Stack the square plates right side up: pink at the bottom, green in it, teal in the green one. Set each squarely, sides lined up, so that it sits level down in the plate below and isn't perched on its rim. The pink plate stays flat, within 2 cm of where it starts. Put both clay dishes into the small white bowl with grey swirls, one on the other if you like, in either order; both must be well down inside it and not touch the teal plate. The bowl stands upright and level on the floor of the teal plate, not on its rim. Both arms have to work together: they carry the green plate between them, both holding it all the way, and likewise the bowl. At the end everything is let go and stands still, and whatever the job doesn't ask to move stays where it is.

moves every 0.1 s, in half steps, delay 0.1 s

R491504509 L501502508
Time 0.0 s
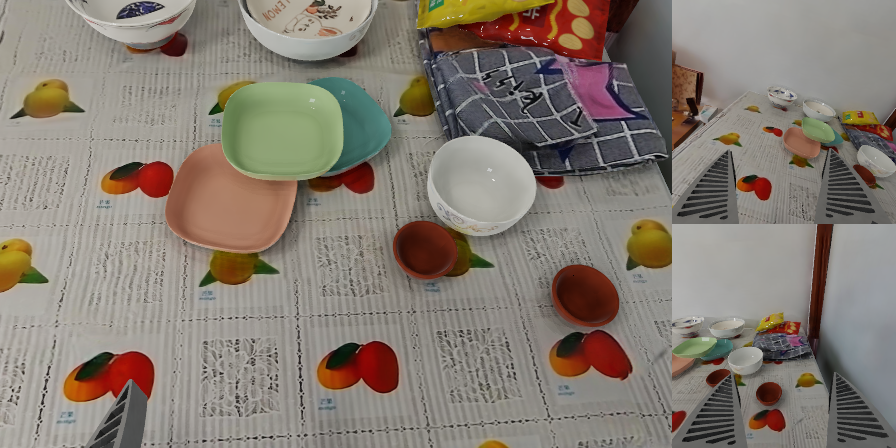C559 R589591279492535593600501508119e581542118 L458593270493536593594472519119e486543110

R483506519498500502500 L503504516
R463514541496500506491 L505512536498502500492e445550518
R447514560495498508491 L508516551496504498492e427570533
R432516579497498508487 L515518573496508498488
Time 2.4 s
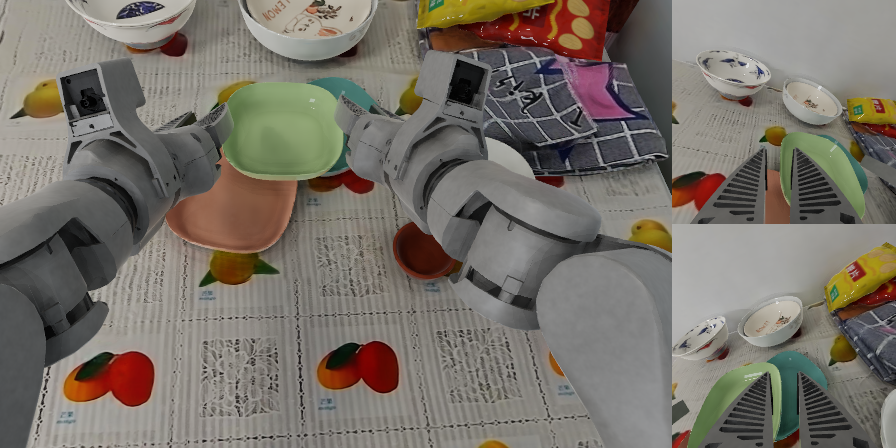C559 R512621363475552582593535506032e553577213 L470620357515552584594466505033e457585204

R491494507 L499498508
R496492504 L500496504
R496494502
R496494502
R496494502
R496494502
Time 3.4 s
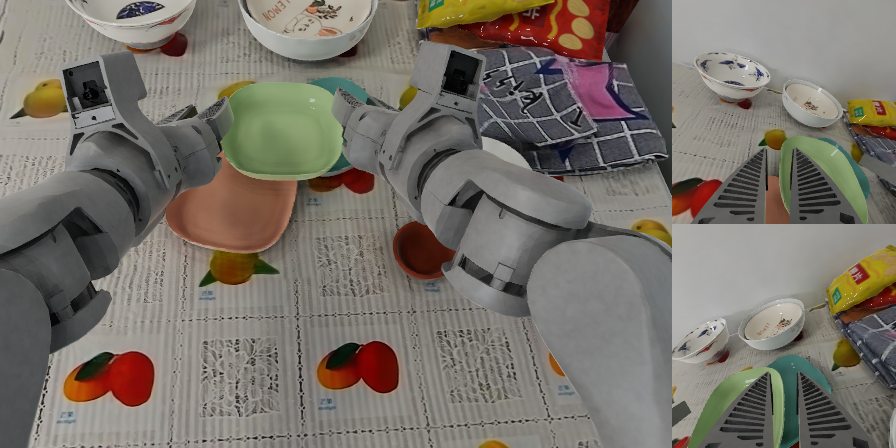C559 R511620365475552582593535506032e553576215 L470619359515552584594466504032e456584205

hold
R496510500 L504510500
R492522499 L508522501498502500500
R488532499500500500494 L510532499498502500495
R488536499500500500494e525512508 L510536499498500500495
R490530499500500500495e531514510 L508532499
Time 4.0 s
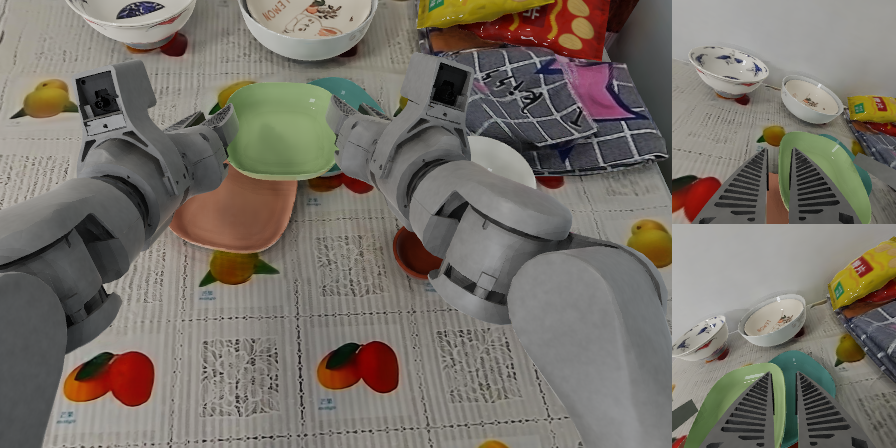C559 R508624364474551582593536506027e553577215 L472623359516552584594466504028e457584205

R508526505 L508528499
R506516504 L506518498
R500512500 L504512498
R500504500500500498475e516506507 L502506498500500500474
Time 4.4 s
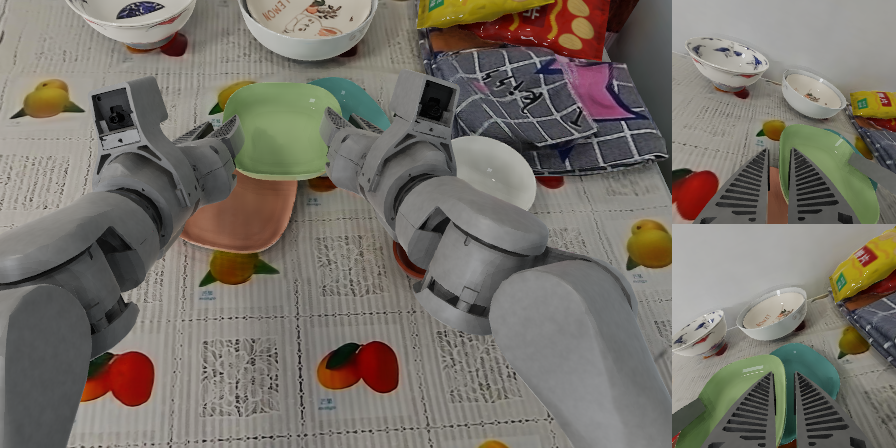C559 R507628365475551582593536506024e556578216 L473628359516553584594466504027e457585205

R502502500500500498475e516506507 L502504498500500500474
R510502505500500498493 L500502498498500500492
R504500502 L506502496
R504500502 L506502496
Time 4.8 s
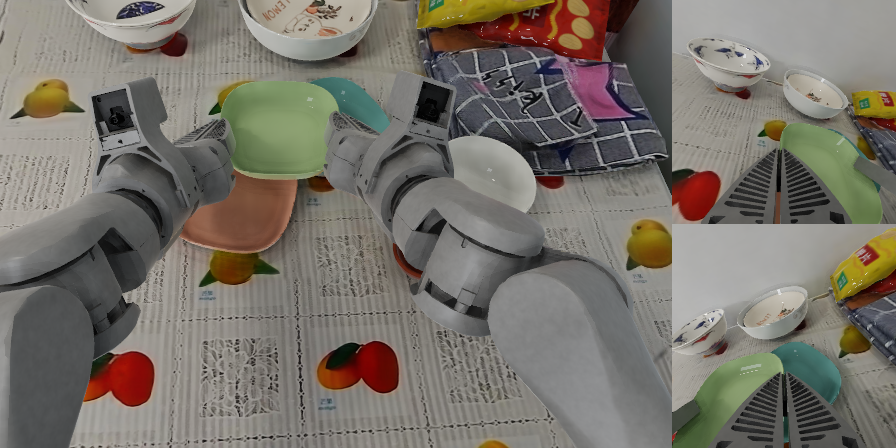C559 R507629364475552582593536506001e558579217 L473628360515553584594466504001e457585205

R504502502 L506504496
R504502500 L506504496
R504502500 L506504494
R504502500 L506504494
R504502500 L506504496
R504502500 L506504496
R504502500 L506504496
L504504496
L504502496
R502496500 L504496496
R502488498 L504490494
R493482481500506500498 L495484486500506498499
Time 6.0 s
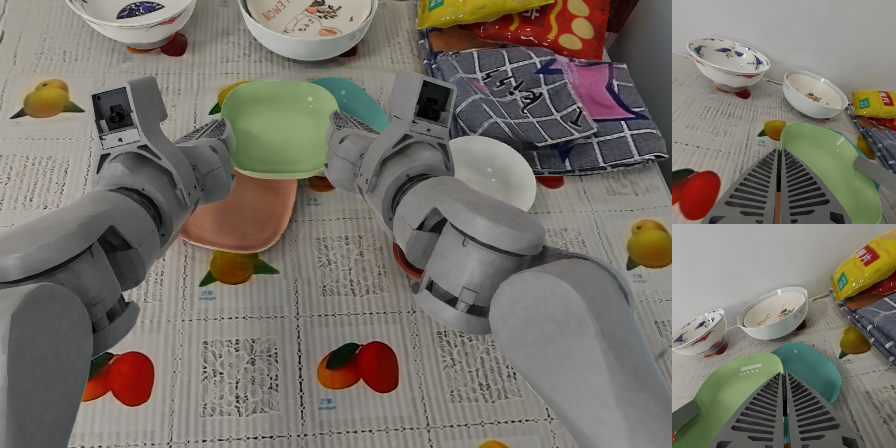C559 R507628364475552582593536506001e558579216 L473627359515553584594466505002e456584205

R485480465498510500498 L486484475500510498499
R467490435498516500498e482506450 L467492455498518500499
R456496416498522500498e477504436 L456498443496524500499
R454504412498524502498 L452506438496524500499
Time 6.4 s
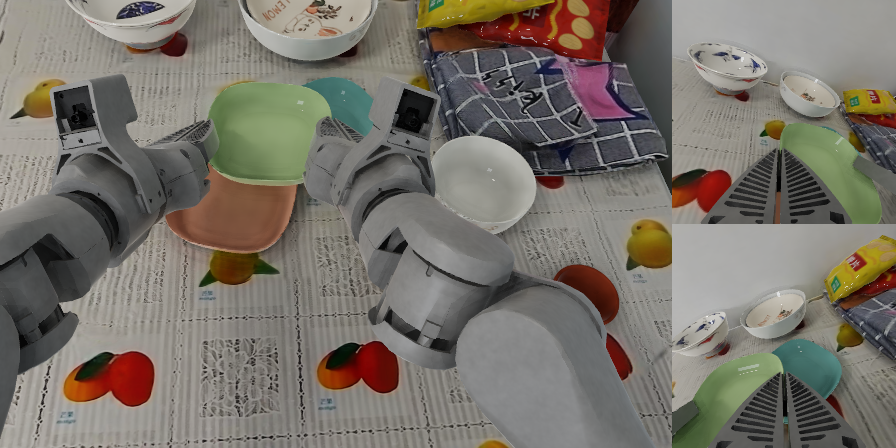C559 R502624354485552584594534496001e553578209 L467624352524553581594466494002e448582201

R456506416498522502498 L458508441498524500499
R469508437498516502498 L469510456498516500499
R477506458498510502498 L478508468498510500499
R490504479e502502494 L493504483
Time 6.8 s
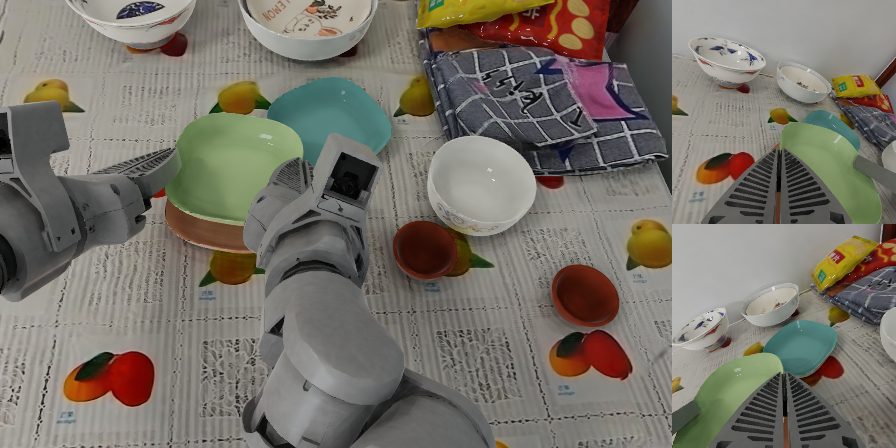C559 R495625342494553584593535485001e548577200 L461625345533553578593466484002e437578196

R497502492e510506503 L499502492
L504500498
R502498504 L504498498
hold
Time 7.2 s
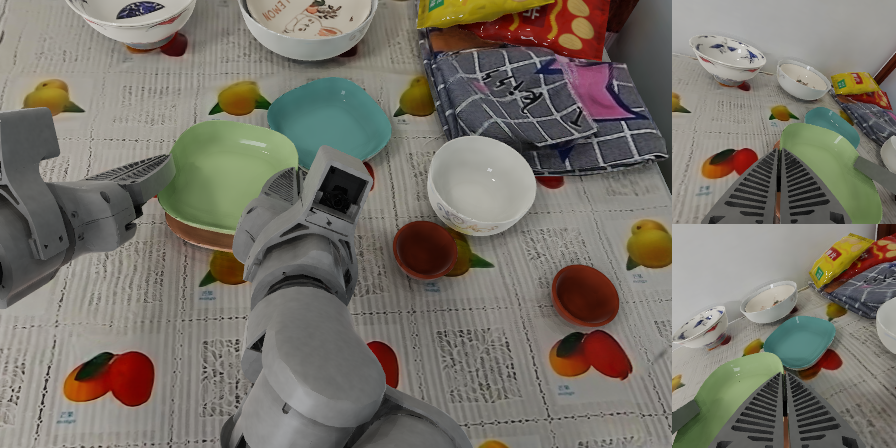C559 R494626340495554584592535484001e548577199 L460625343534554577592466483001e435577195

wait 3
R502508502 L504510498
R502518502 L502518500
R502522502 L502522498
R502512502502500500498 L502512498
R502510502e514508507 L504510498
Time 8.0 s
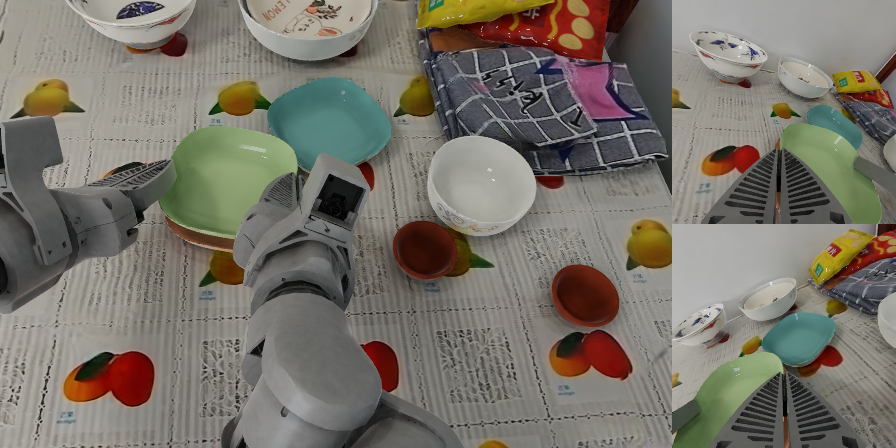C559 R494629340494554584592535484001e549577200 L460628343534554577592465483001e435577195

R504510502e515508509 L504510498500502502499
R504512504 L504512498
R502510504 L504512498
R502510502 L502512498
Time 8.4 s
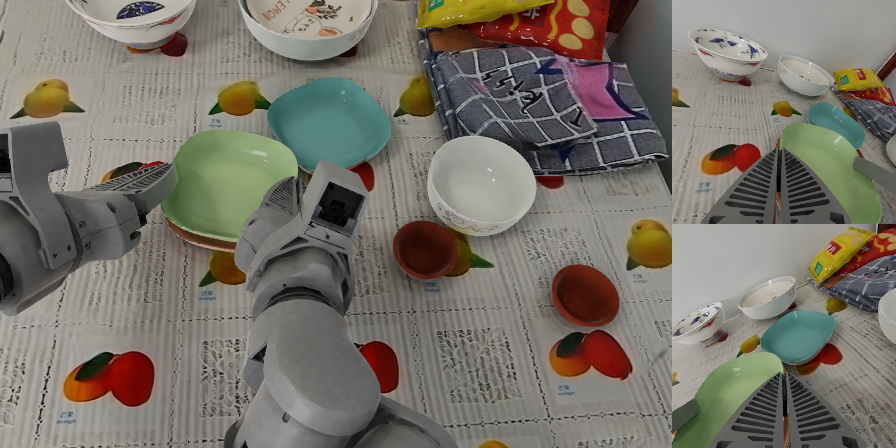C559 R494631340495553585592535484001e550578201 L460630344534554577593466483001e435577195

R502510502502500502498 L502512498
R502506502 L504508498
R502504500500502500519 L504506496500500500520
R502502498500502500519e508504507 L504504496500500500520
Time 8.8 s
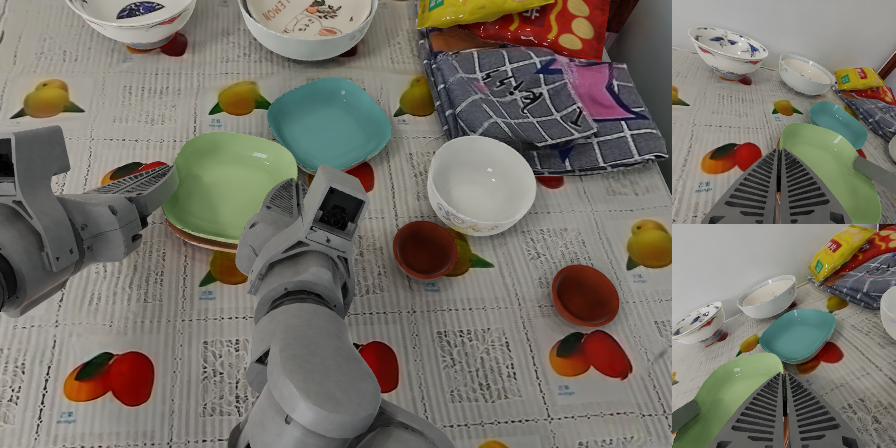C559 R494632341494553585592536484003e551579201 L460631344534554577593466483003e435578195

R502500500500500500515e510504507 L502502498500500500516
R506500504
R504500502
hold
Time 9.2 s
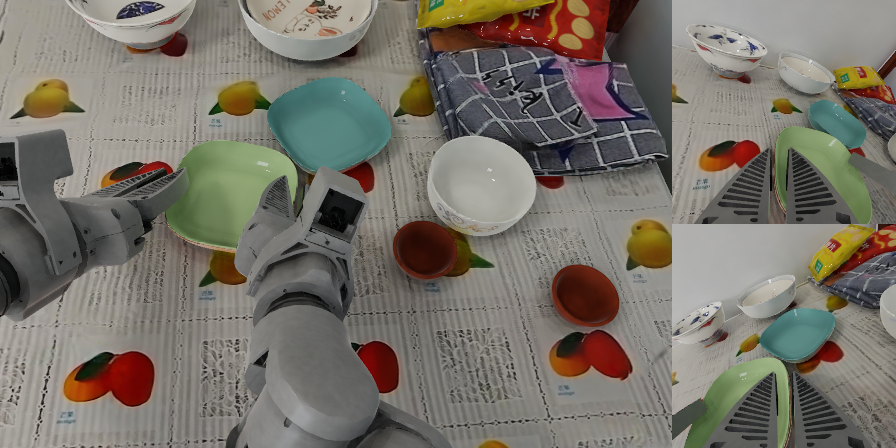C559 R494632341494552585592536484019e551579202 L460632343534554577592466483020e436578195

hold
hold
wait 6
R500494500 L500494500
R500490500 L502486500
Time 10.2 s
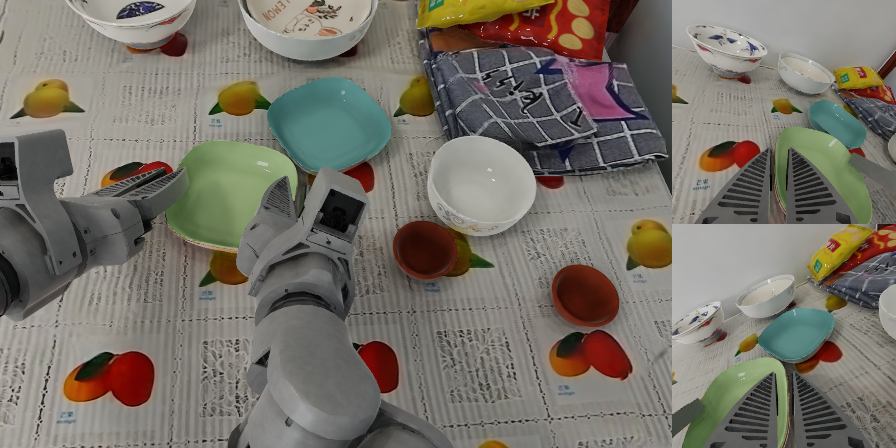C559 R494632341494553585592536484019e552579202 L460631343534554577593466483021e436578195

R504482500 L516478501502506504500
R510478499 L528474504506510506500
R528474496 L548478508509518513500
R545476493 L559484512513524519500
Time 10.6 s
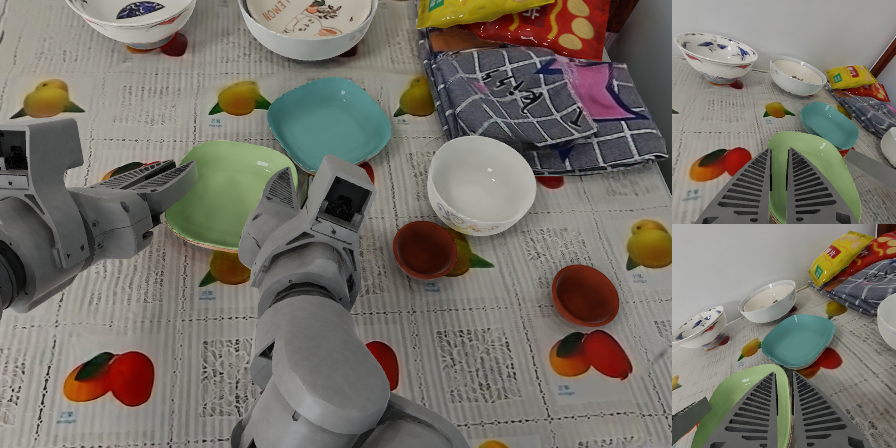C559 R496627341494552585592536484019e554580201 L466627344537553576593472475021e434577196

R567480491 L569490515514528521500
R579484490 L571492517514528521500
R589486489500500498505 L571494517514528521506
R591488487500500498505e527512458 L571492519516528523506
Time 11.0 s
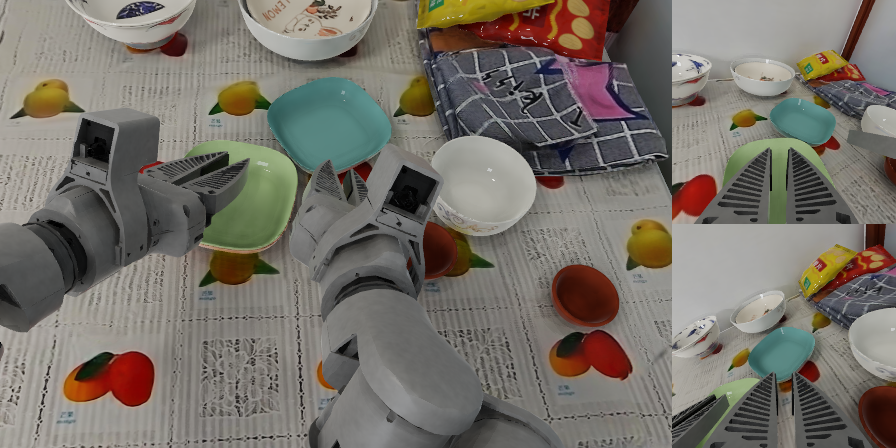C559 R511622340494552585592536484021e560584196 L482627346544552573588489455023e432574201

R593490487498500500505e517508455 L571492519516528523505
R586492480 L571492519516530521500
R586490482 L571490521516530521500
R587490486 L569490521516528523500
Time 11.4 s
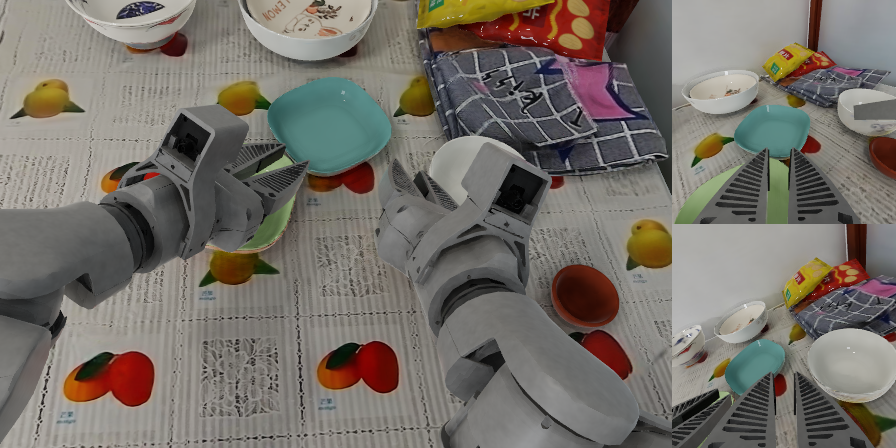C559 R527619338494553585592537484025e565586191 L496628348550552569579506439027e432572207

R585492488e516504471 L571492521516528521500
R583492488e508500471 L571494521516528521500
R565496485 L563494521515524519505
R553496488 L557494520513522517505
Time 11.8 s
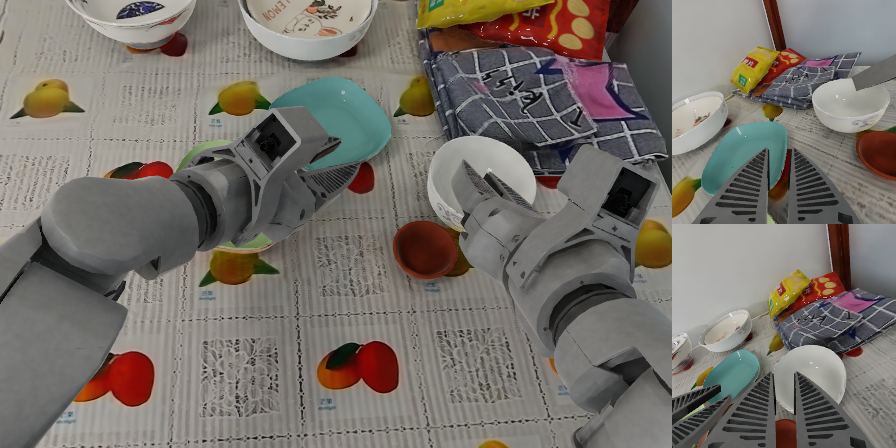C559 R544616337494552585592536484025e570587187 L511628350555553565563525426028e434569216

R537498493 L539494517509516513500
R527500494 L525492514506510506500
R510502495e493498491 L512494507
R504504496e488496493 L504498502
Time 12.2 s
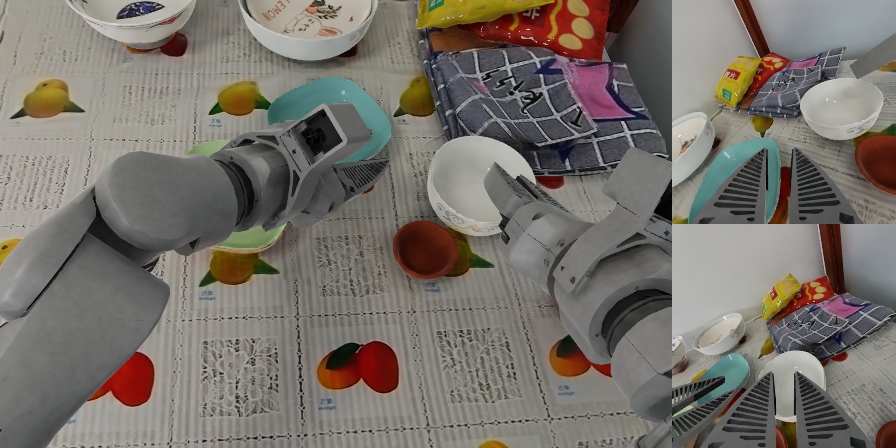C559 R550615336494553585592536484025e572588186 L519628353557554562553533422031e436567222

R500504498
R504502500
R504502500
R504502500
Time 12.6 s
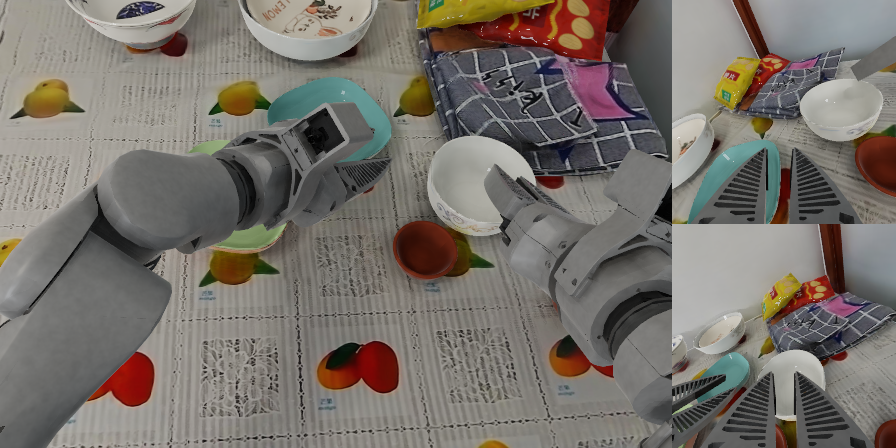C559 R550616335494553585592536484025e571587185 L519628353557554562553533422031e436567223

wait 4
L498510504
L493520508
L493528510500500502496
L493532512
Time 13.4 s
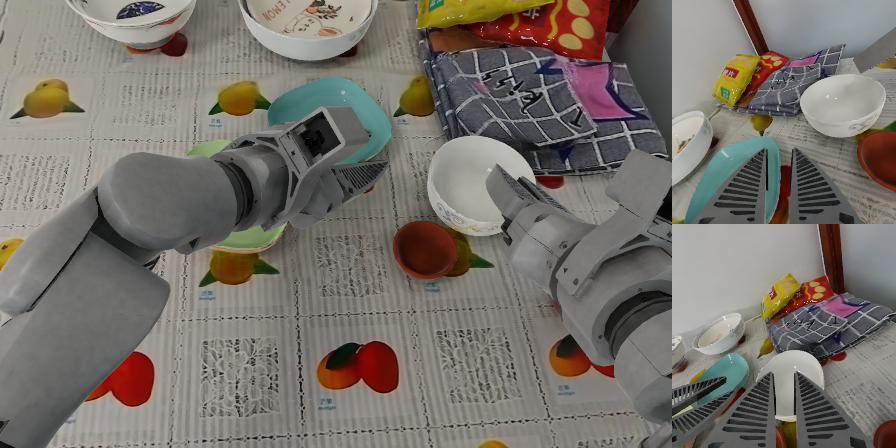C559 R551616335494553585592536484025e571587185 L518631354558554561553533422030e436567224

L493526512500498500495
L493520512
L495512508
L498508504
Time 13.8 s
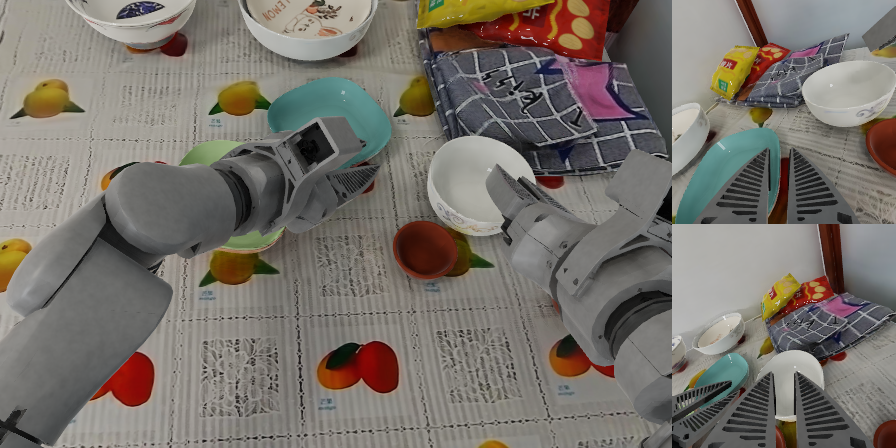C559 R551616335494553585592536484025e571587185 L517636355557554562553533422025e438567225

L500502502502500500476
L500500502500500500476
L498500502500500500494
hold
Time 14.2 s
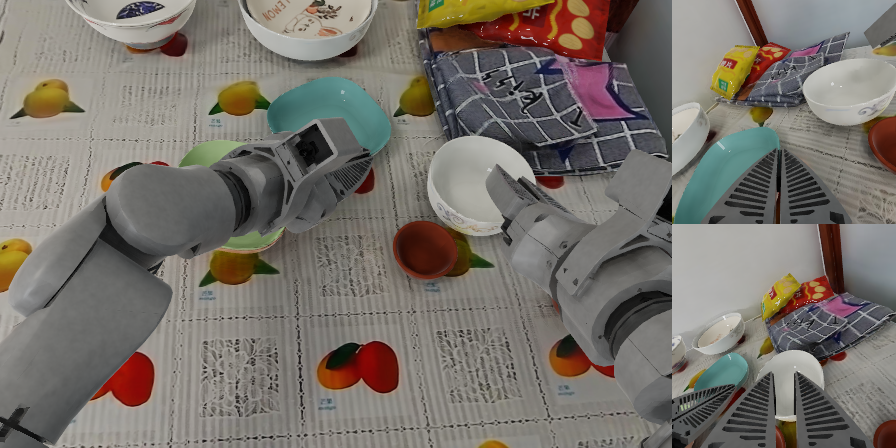C559 R551616335494553585592536484025e571587185 L517636356557554562553533422002e438567226

hold
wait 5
L500492500
L500484500
L500466500
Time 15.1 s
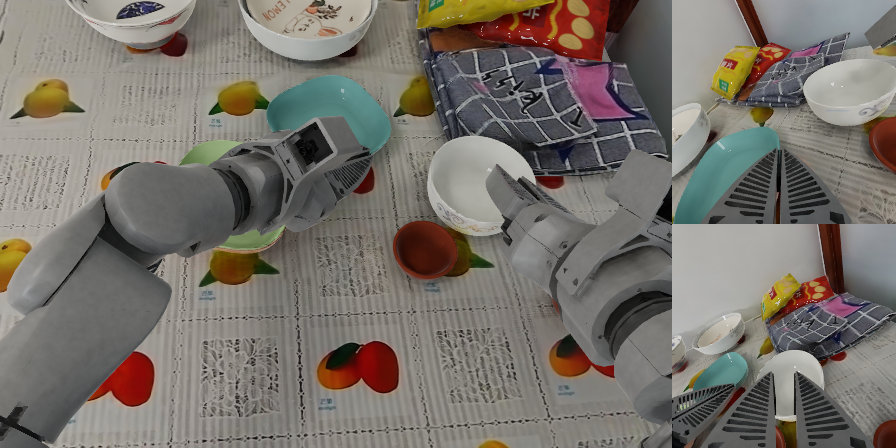C559 R551616335494553585592536484025e571587185 L517635356557554562552534422001e438566225

L498450500
L494446496500494500499
L491452489500490500499
L485472481498482500499
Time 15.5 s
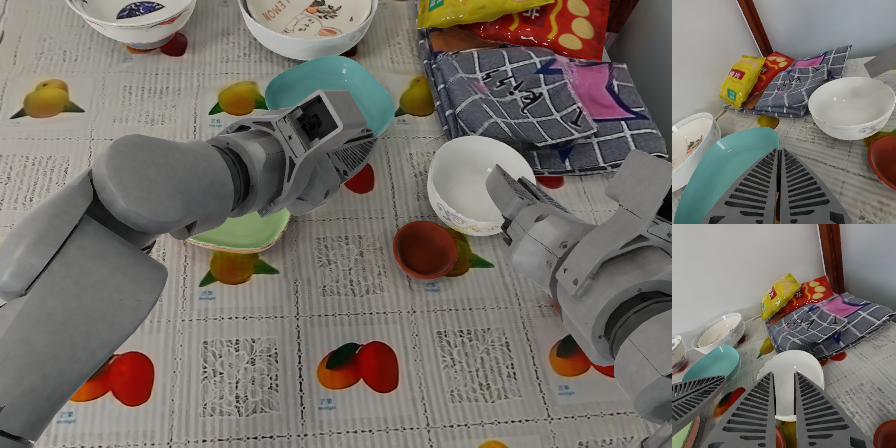C559 R551616335494553585592536484025e571587185 L517626356556554563554534423001e436566223

L480486476498476500499
L478500470498472500499
L476504470500470500499
L476506468498468500499
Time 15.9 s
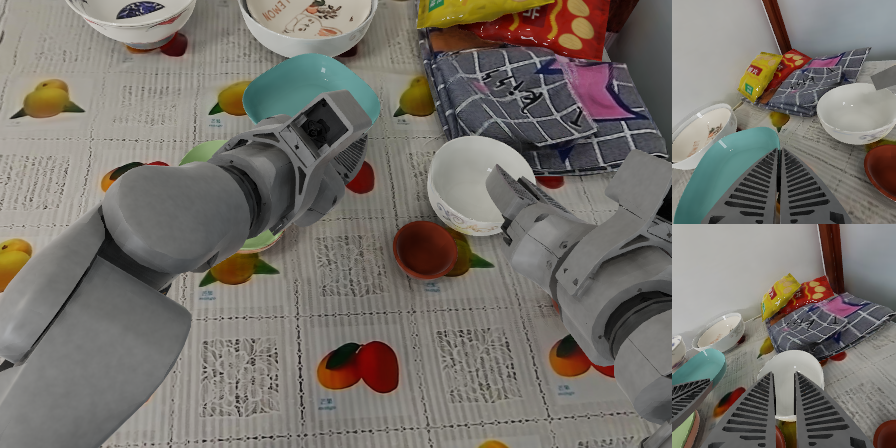C559 R551616335494553585592536484025e571587185 L513622352544554572566534433001e436571216

L474506468498468498499
L474504470498468498499
L472506470498468500499
L472504472498470500499
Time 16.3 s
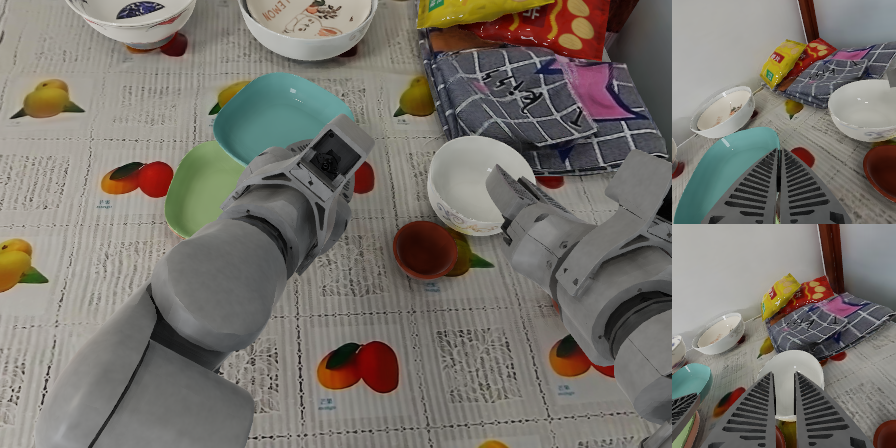C559 R551616335494553585592536484025e571587185 L507623347527554580579534450001e443578208

L470502474500470498499
L468502474500468498499
L470504474498468498499
L472504476498472498499
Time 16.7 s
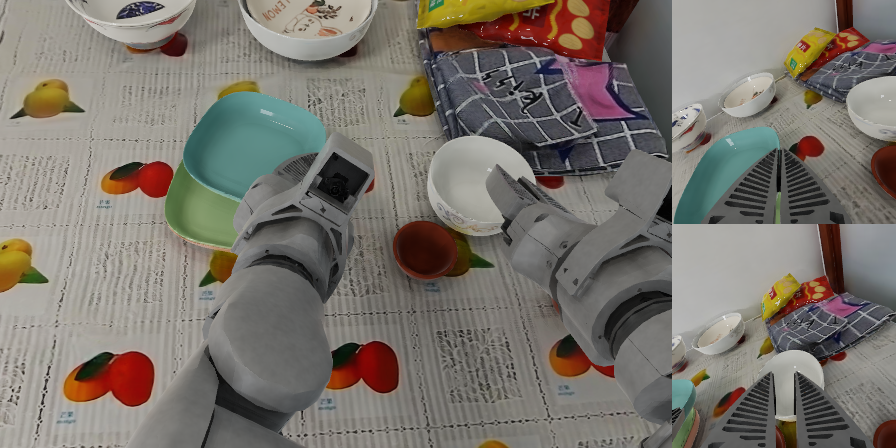C559 R551616335494553585592536484025e571587185 L501623343510554584588534468001e452584201

L474502478498474498499
L479504484498480500499
L487502489500488500499
L492502493
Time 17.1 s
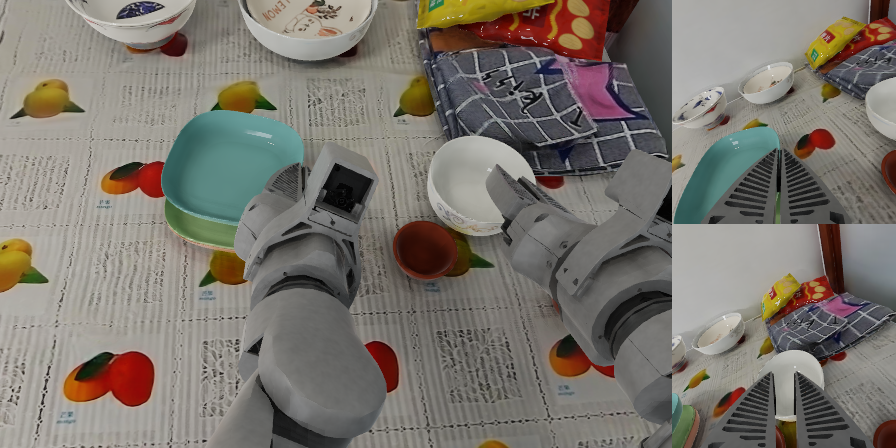C559 R551616335494553585592536484025e571587185 L497623340497554584592534482001e461587198

L496502496e513504493
L496498500e510502497
L500500500
hold
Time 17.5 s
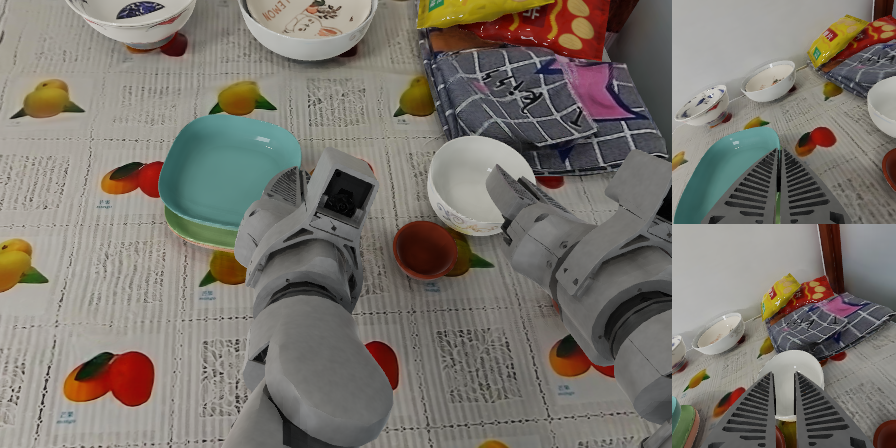C559 R551616335494553585592536484025e571587185 L496623339496554584593534483001e463587197

L496498502
hold
hold
hold
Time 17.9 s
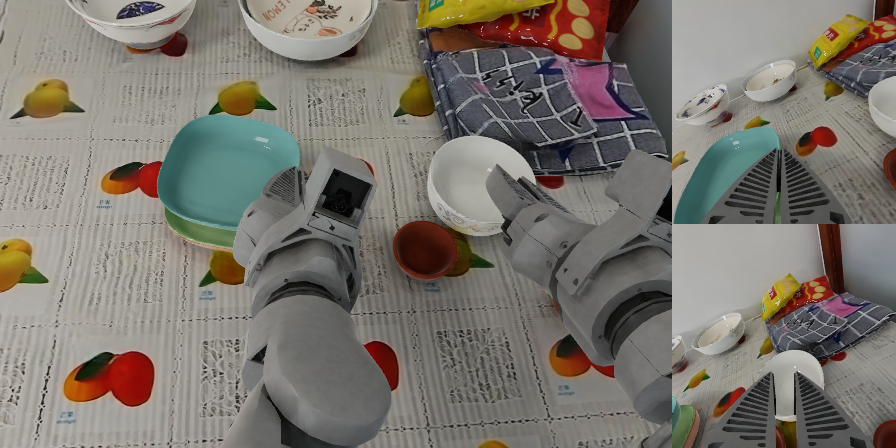C559 R551616335494553585592536484025e571587185 L496623339496554584593534483001e463587197

hold
L498506500
L498514500498498500499
L498524500
L498524502
L498520502
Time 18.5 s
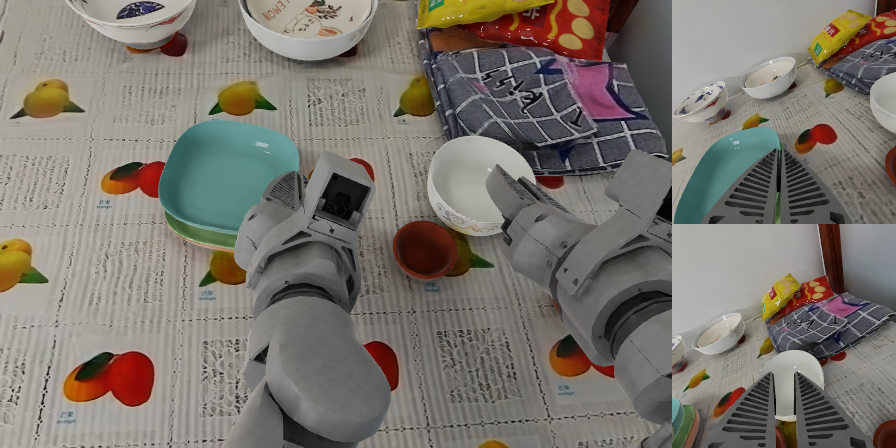C559 R551616335494553585592536484025e571587185 L496626339495554584593533483001e463588197

L500516498
L500514498498500498499
L502510498
L504510500
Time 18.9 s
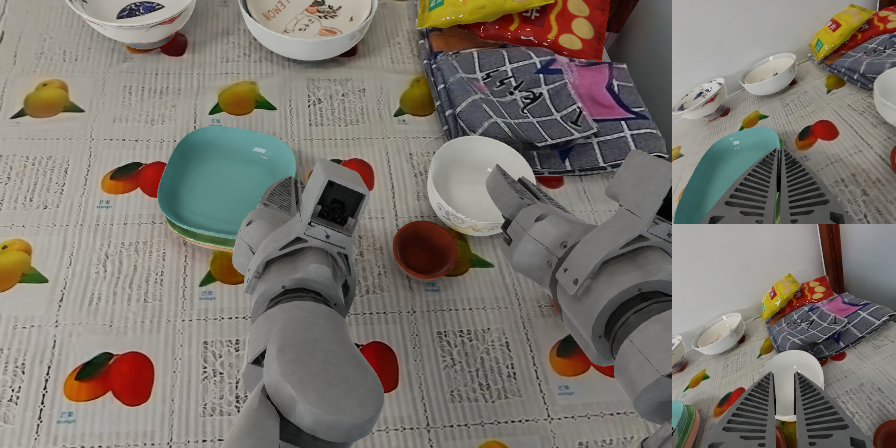C559 R551616335494553585592536484025e571587185 L495628339495555584593533484001e463588196

L504512500
L502514500
L502510498
L502508498500500498520
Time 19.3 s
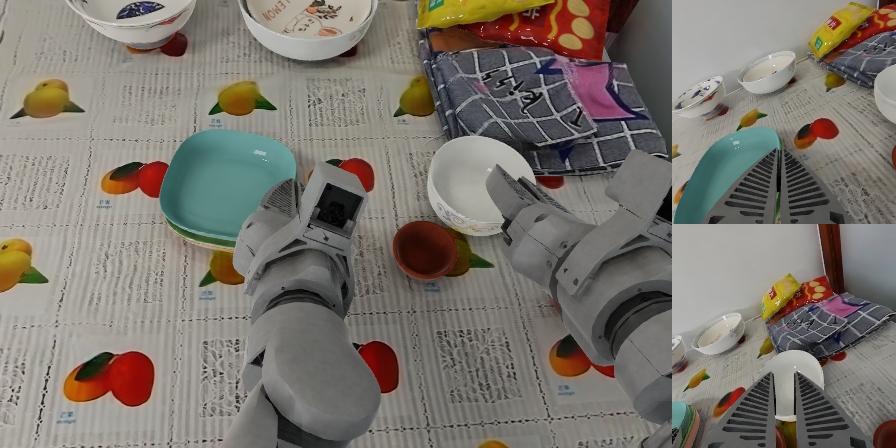C559 R551616335494553585592536484025e571587185 L495630340495555583593533483001e463588196

L502504498500500498520
L502504498498500500516
L502504498
L502502498
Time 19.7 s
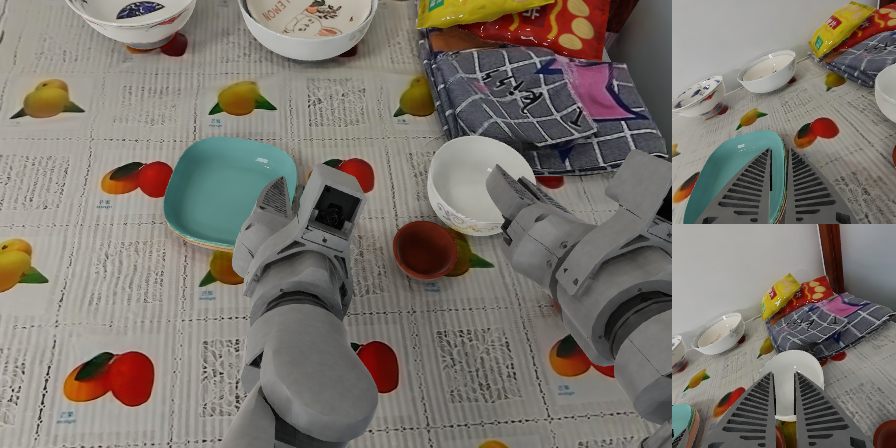C559 R551616335494553585592536484025e571587185 L495630340495555583593533484021e464588196

L504502498e508502495
L504502498e508502495
hold
L496502500
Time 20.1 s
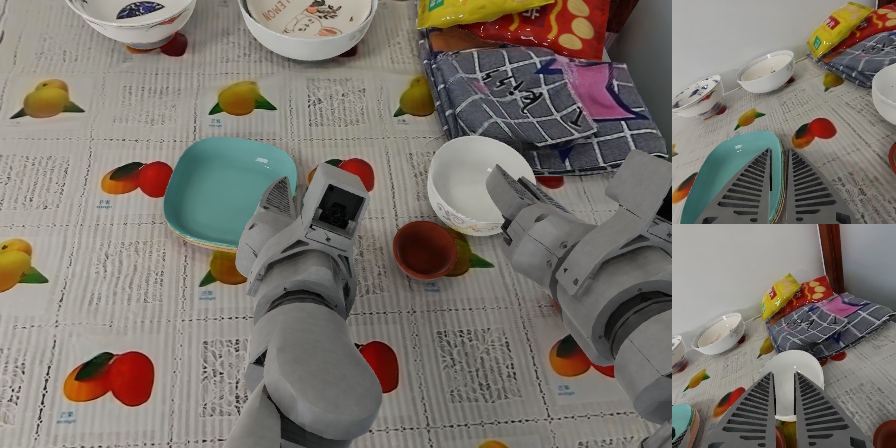C559 R551616335494553585592536484025e571587185 L496631340496555583593532483021e464588196

hold
hold
hold
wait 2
R502500500500500498505 L500494500
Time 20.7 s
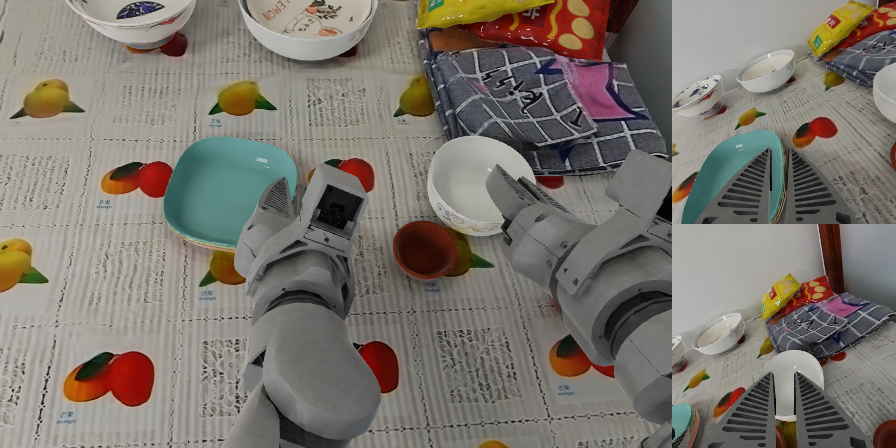C559 R551616335494553585592536484025e571587185 L495631339496555583593533483021e465588196

R506502502498500498505 L500486500
R512504507496500496500 L514474503500500494500
R517504511496500494500 L525466508501500490500
R521502516495498492500 L551464518499500482500
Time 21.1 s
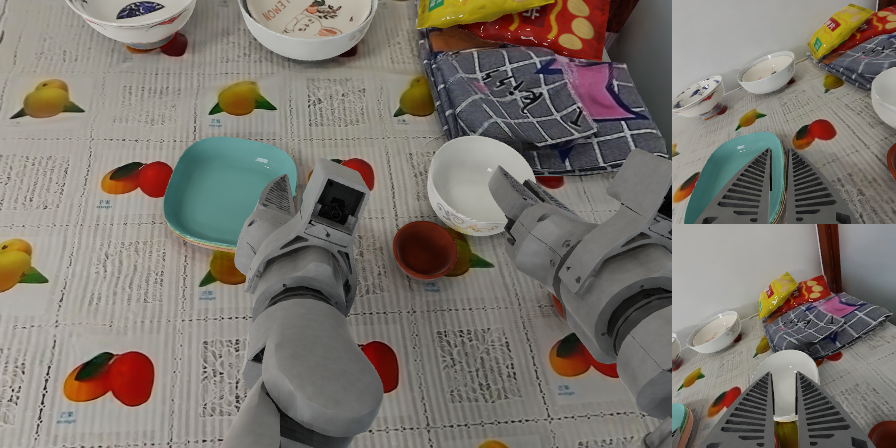C559 R553617336495554584593534483029e571587187 L496628339496556583594531483021e466588196

R527504518493498491500 L570466523498500476500
R532504524491498489500e484496549 L592470529496502470507
R532504526491498487500e482494555 L602478530495502465507
R528502524491498489500 L606480532495502464508
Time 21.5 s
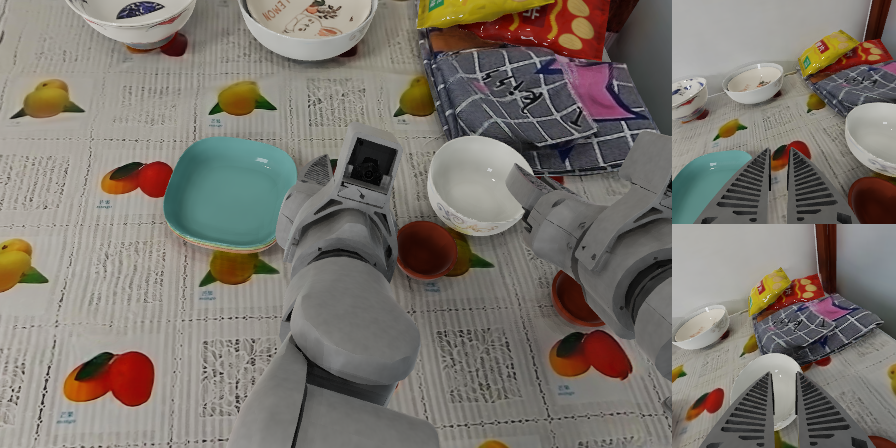C559 R559619339499560580595526482029e570587194 L510623344506558582597514483025e473587201

R528502522493498489500 L606482532497502464505
R523500520495498492500 L594482531498502468505
R519500517494498494500 L582486526498502474500
R513498513496500494500 L557488518499500482500
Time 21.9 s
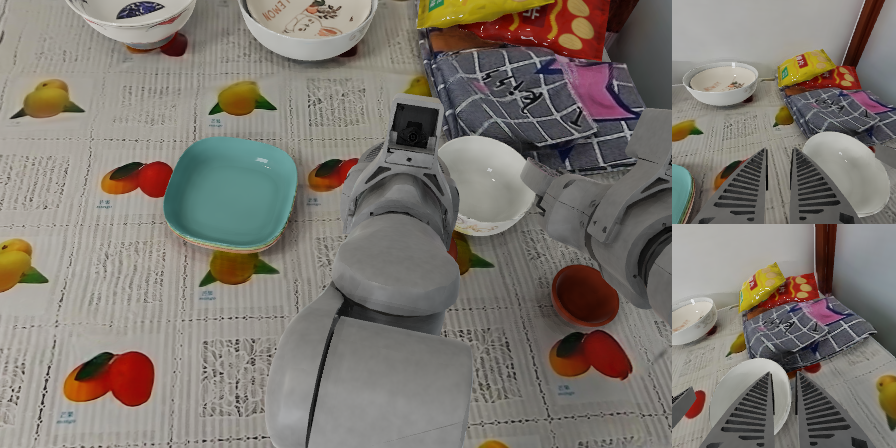C559 R564621342502564577596519482029e569586202 L528622349520558579598491482032e483585206

R507496509 L539488513499500486500e495494520
R502496504 L517492509501500492500e483498515
R498496504 L499494508
R498496504 L502494504
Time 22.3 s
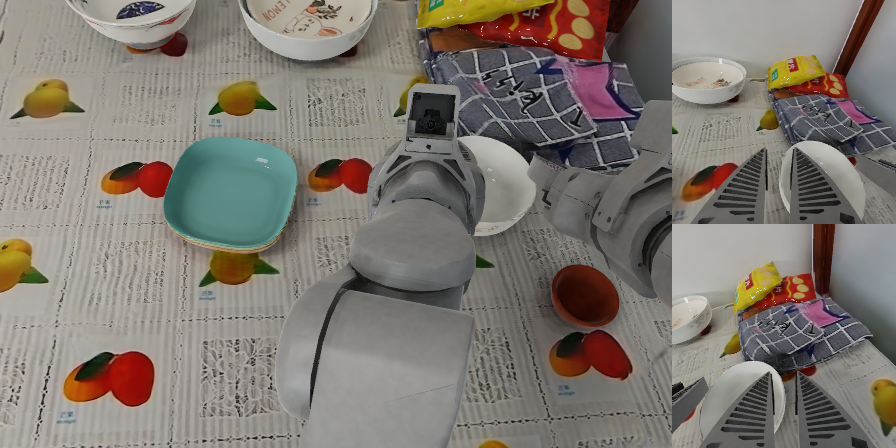C559 R566621343503565576597517481029e569586204 L534621351524557579597483482032e484584209

R498498502 L504494502
L502496502
L502496502
L502496502
hold
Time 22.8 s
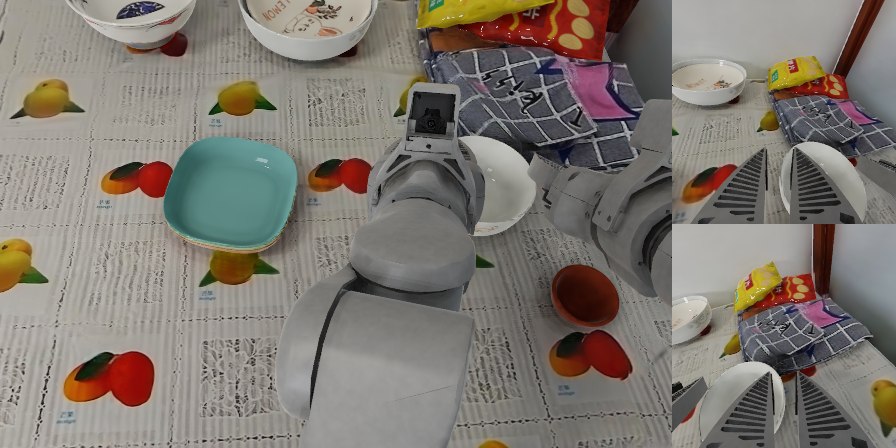C559 R566621344503565576597517481029e569586204 L534620351525556579597483482032e483585209

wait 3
R498512502 L502512500
R496524502498498500500 L506524500
R496534502 L508538497498502502496
R496538502 L508544497e478502502
R496536500 L506538498e474502504
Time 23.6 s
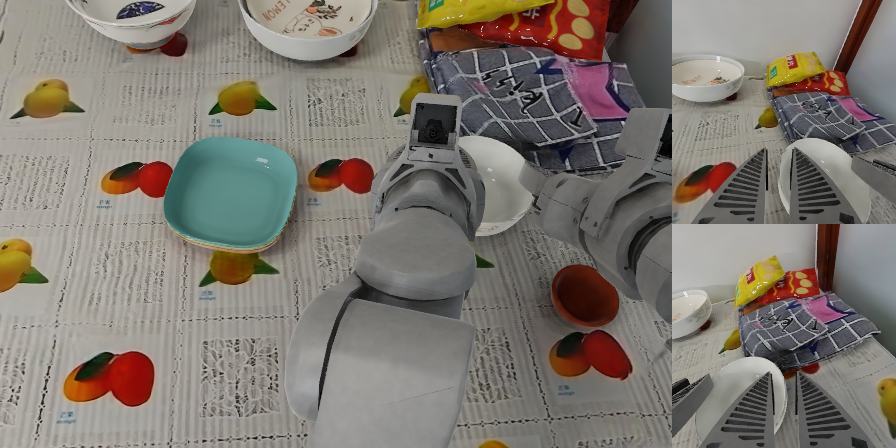C559 R565625344503565576597516483029e570586204 L536625351525556579597484481030e483585209

R498530500 L496528502
R498520500498500502496 L498518500
R500514500 L502512498
R500506500500502502471 L500508498500500500472
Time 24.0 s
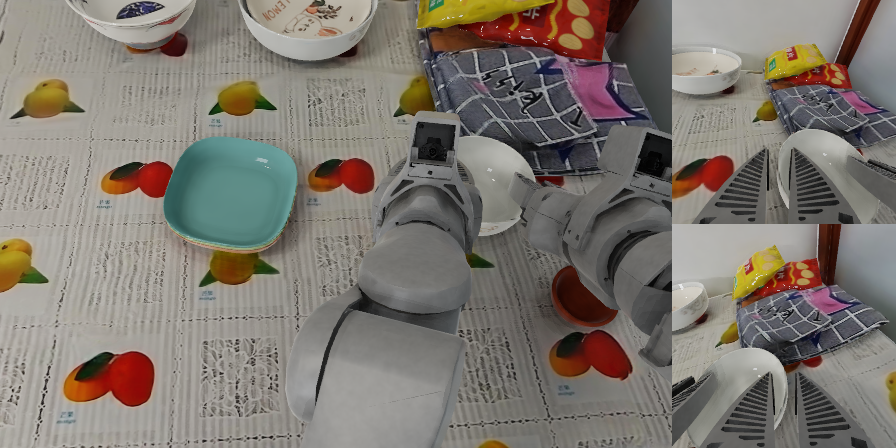C559 R564630344502566575597516483027e572587203 L536630351525557579597484481028e480585209

R504500500500502500474 L500504498500500500472e488500503
R504498502502502500492 L500502498500500500491e488500503
R498498502502500502495 L498502500500500500495
R498498502502500502495 L498502500500500500495
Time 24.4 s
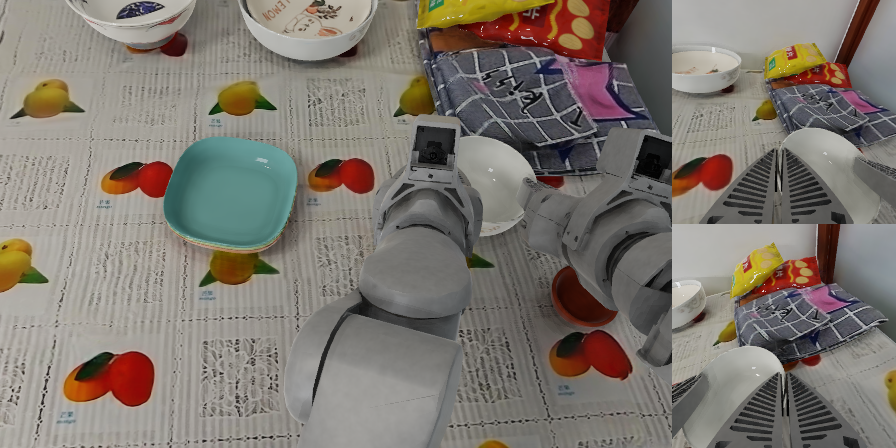C559 R564631344503566575597515482005e572587203 L537630351525556579597484481006e478585209

R498498500500500502495 L500502500500500500495
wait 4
R498490500 L500494500
R498482500 L500486500
R496464502 L496468500
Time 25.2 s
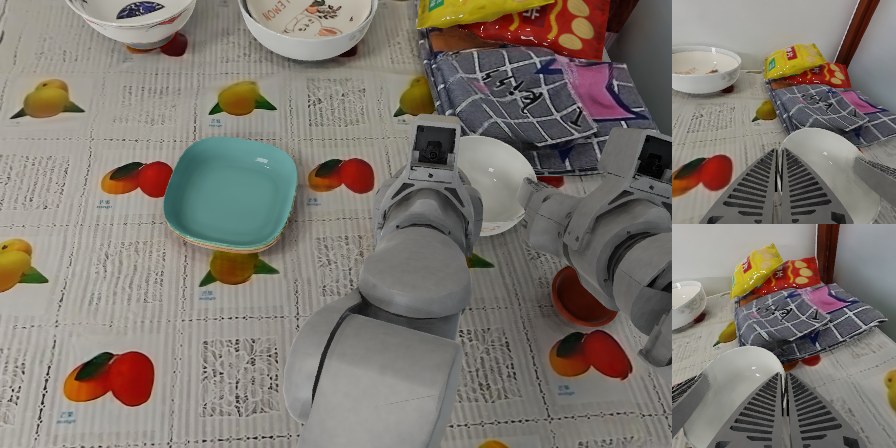C559 R564630344503566575597516482005e571587203 L537629351525556579597484481006e478585210

R494452502 L494454500
R478446504502496502495 L478450498500496500495
R464448503502494500495 L464452495500494500495e484500505
R438462503500490500495 L438466491500490500495e475504492
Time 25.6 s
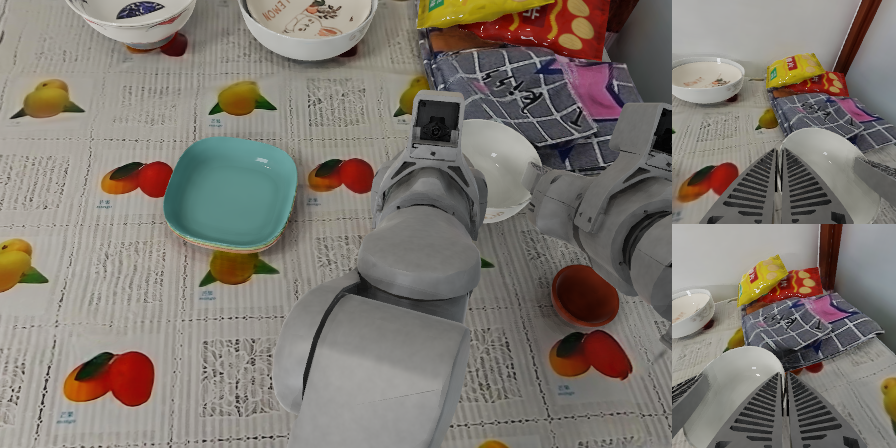C559 R562622344502566575597516483005e568585206 L534621350524556579597484482006e479585210

R415474504500486500495 L412480491500486502495
R402486503500484500495 L401492487498484500496
R398490502500482500495 L397494484500484500495
R398490502500482500495 L397494484500484500495
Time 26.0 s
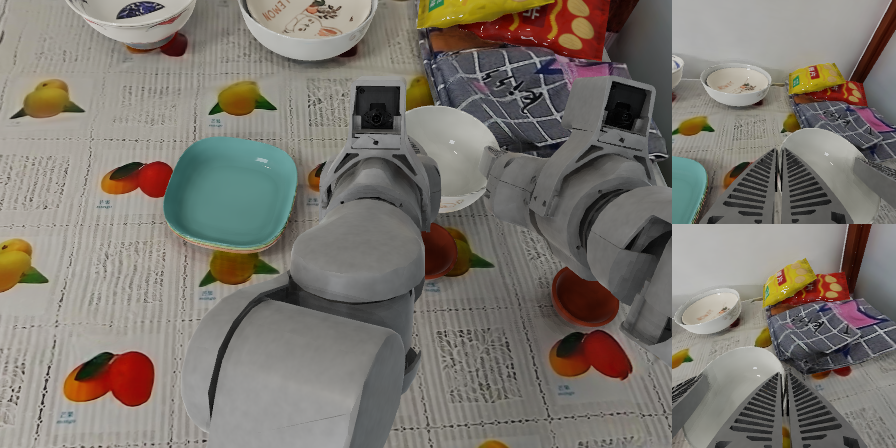C559 R546618345496566575598516492005e564583208 L518617349517556581598483491006e475586206

R397490504500484500495 L397494484500484500495
R397492504500484500495 L397496484500484502495e470506474
R395494504500484502495 L397498484500484502495e470504474
R395494504500482502495 L395498484500484500495
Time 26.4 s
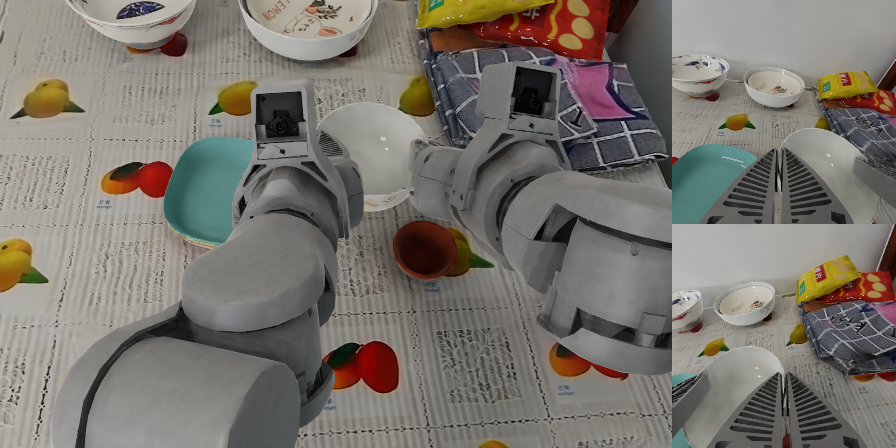C559 R527617345487566574599516503005e560581211 L498616346508556582599483502006e470587200

R393494504500482500495 L397500482500482500495
R395496504502484500495 L399500484500482500495
R393496504502484500495 L397500484500484500495
R404496503500484500495 L407500485500486500495
